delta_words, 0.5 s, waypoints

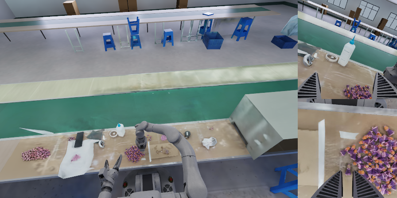R -105 1256 555, 0 100 0, -99 0 -16, 22. L -313 1081 400, -5 35 93, 92 -34 18, 119. Camera 1291, -2 72 70, 100 3 0

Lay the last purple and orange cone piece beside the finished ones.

R left 1 down 16 away 1 ccw 1 open 1 L open 1
